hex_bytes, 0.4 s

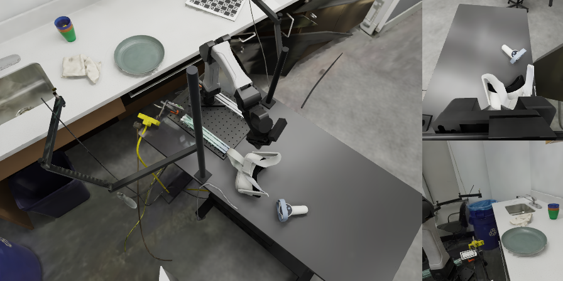R 209 1109 548, 47 82 -33, -54 -3 -84, 24. Camera 1208, 1 89 46, 100 -2 0

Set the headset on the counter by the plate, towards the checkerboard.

8247748FD8A77EB72AAAB
